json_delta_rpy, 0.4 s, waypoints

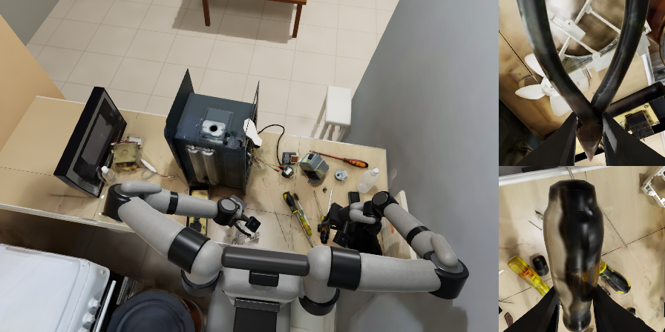R 237 -241 154, -6 44 -90, 26 87 41, 26. L 238 116 126, 4 11 -99, -88 47 1, 20. Camera -123 33 1242, 46 3 -89, 9 -100 2

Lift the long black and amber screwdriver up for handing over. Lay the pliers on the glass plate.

{"right": {"position": {"x": -19.0, "y": 131.5, "z": 1.7}, "rotation": {"roll": 21.1, "pitch": 2.7, "yaw": 7.6}, "grip": 0.00}, "left": {"position": {"x": 1.2, "y": 169.0, "z": -5.7}, "rotation": {"roll": 0.5, "pitch": -0.6, "yaw": 13.9}, "grip": 0.00}}
